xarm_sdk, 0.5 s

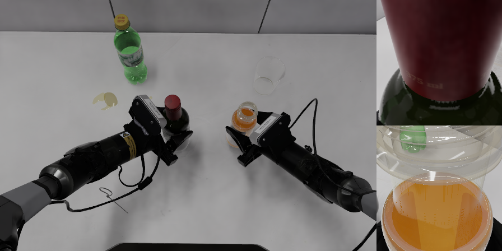R 376 -99 131, 65 66 -37, 71 -70 2, 53. L 364 39 147, 54 -69 -48, -79 -61 -1, 61. Camera 92 10 858, 35 1 -94, 2 -100 0
right.set_servo_cartesian([375.7, -98.9, 131.0, 177.7, -68.1, 47.8])
right.set_gripper_position(456)
left.set_servo_cartesian([364.3, 39.4, 146.5, -179.0, -61.4, -53.3])
left.set_gripper_position(519)

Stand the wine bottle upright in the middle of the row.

right.set_servo_cartesian([363.6, -109.6, 106.1, 179.8, -67.3, 46.4])
right.set_gripper_position(416)
left.set_servo_cartesian([362.7, 16.7, 121.0, -181.4, -60.3, -54.8])
left.set_gripper_position(479)
